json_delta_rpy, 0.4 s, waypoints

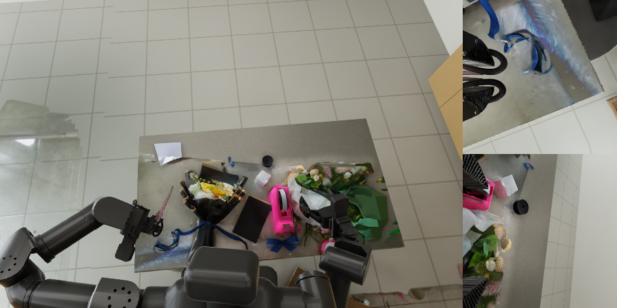R 379 -330 200, 79 23 -57, 28 -96 0, 105. L 260 289 115, 8 -2 -100, 32 95 0, 27. Camera 51 -19 1324, 40 0 -92, 1 -100 0

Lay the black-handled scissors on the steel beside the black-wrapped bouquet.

{"left": {"position": {"x": -13.8, "y": 42.0, "z": -80.7}, "rotation": {"roll": 1.3, "pitch": 4.0, "yaw": -5.0}, "grip": 0.00}}
